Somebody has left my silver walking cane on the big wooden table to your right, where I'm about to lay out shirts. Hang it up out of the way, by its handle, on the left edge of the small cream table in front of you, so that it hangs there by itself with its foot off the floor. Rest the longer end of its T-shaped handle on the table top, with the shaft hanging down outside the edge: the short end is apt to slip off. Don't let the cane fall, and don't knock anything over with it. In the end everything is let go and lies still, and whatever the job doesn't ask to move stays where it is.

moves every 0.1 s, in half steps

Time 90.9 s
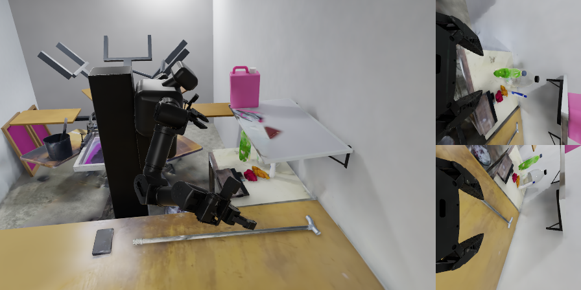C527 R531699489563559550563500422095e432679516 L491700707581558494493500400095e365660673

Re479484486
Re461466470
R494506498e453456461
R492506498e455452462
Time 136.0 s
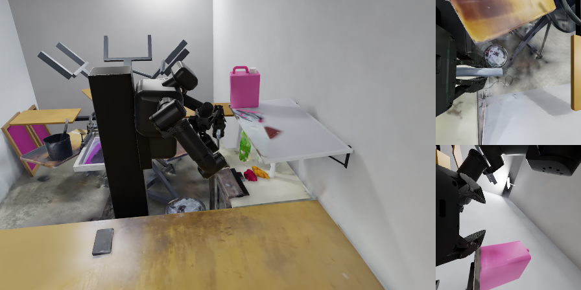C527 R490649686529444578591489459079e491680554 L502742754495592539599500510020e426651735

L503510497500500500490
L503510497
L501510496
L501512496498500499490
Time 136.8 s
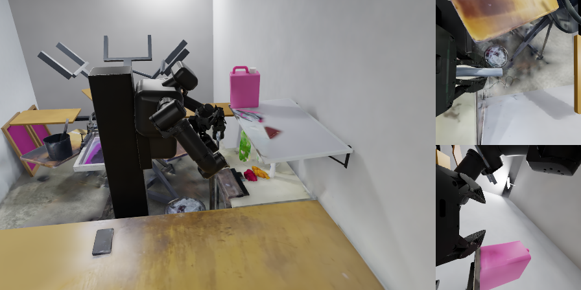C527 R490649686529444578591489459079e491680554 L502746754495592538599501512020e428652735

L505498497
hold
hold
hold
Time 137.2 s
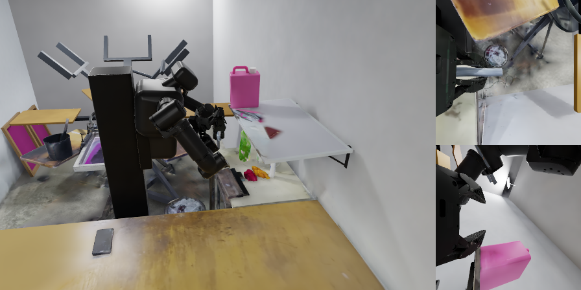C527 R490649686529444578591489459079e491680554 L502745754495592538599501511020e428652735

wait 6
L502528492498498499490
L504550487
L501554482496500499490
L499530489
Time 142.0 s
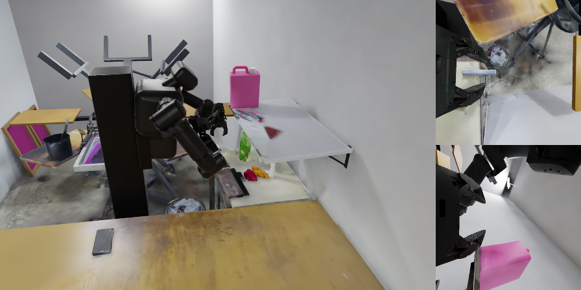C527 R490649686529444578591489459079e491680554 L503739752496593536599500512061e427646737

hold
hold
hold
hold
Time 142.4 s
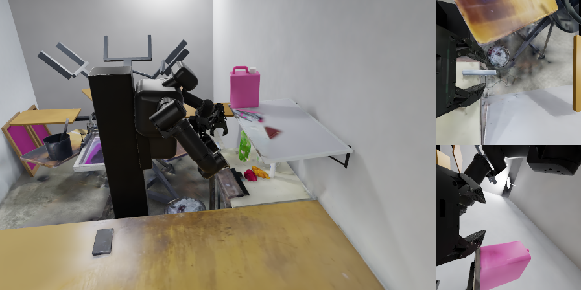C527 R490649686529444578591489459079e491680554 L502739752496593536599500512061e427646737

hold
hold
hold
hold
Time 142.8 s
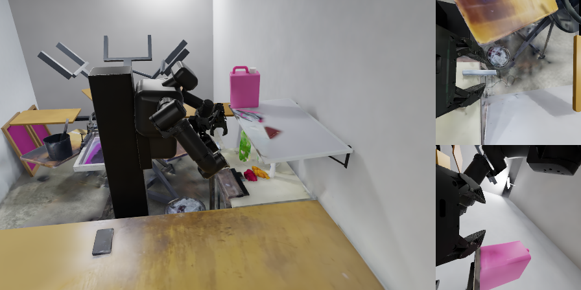C527 R490649686529444578591489459079e491680554 L502739752496593536599500512061e427646737

hold
hold
hold
hold
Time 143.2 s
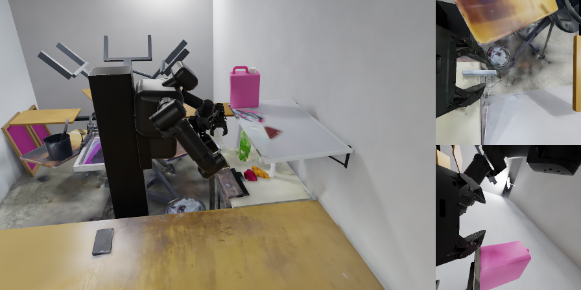C527 R490649686529444578591489459079e491680554 L502739752496593536599500512061e427646737

done
